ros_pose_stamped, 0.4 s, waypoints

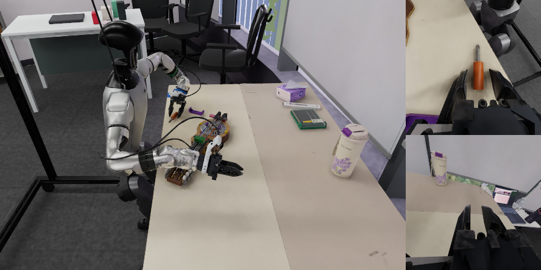R 376 -322 166, 97 -16 -16, -12 -96 25, 21. L 138 234 12, -27 -66 -71, -93 37 1, 40. Camera 257 -963 768, 1 81 -59, 100 -2 0
right_pose: {position: {x: 0.3762, y: -0.3222, z: 0.1663}, orientation: {x: 0.760, y: 0.034, z: 0.636, w: 0.133}}
right_gripper: {position: 0.0206}
left_pose: {position: {x: 0.1379, y: 0.2341, z: 0.0123}, orientation: {x: 0.517, y: -0.765, z: 0.212, w: 0.320}}
left_gripper: {position: 0.0396}

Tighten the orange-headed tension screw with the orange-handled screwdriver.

right_pose: {position: {x: 0.3763, y: -0.3222, z: 0.1659}, orientation: {x: 0.761, y: 0.033, z: 0.634, w: 0.132}}
left_pose: {position: {x: 0.1379, y: 0.2341, z: 0.0123}, orientation: {x: 0.517, y: -0.765, z: 0.212, w: 0.319}}
left_gripper: {position: 0.0020}
